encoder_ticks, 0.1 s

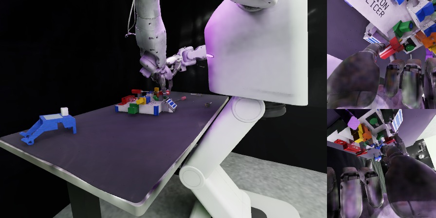R joints 58 -60 21 101 -106 1 12, 443 -114 176, 2 57 -82, -90 -35 -26, 36, tips -41 -72 200, -38 -116 199, -18 -75 99, 1 -78 90, 19 -87 80. L joints 113 -25 -52 97 -119 -21 6, 381 6 96, 16 -14 -98, 21 -96 17, 19, tips -42 82 195, -40 109 195, -17 75 101, 3 76 93, 21 82 84. Camera -30 775 243, 47 -85 -26, -88 -48 0
2708,1361,2283,3193,845,2054,2188,36,-41,-72,200,-38,-116,199,-18,-75,99,1,-78,90,19,-87,80,3337,1765,1455,3155,695,1805,2118,19,-42,82,195,-40,109,195,-17,75,101,3,76,93,21,82,84

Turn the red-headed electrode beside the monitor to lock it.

2708,1361,2283,3193,845,2054,2188,38,-41,-72,200,-37,-115,199,-18,-75,99,1,-78,90,19,-87,80,3337,1765,1455,3155,695,1805,2118,7,-42,82,195,-41,110,196,-17,75,101,3,76,93,21,82,84
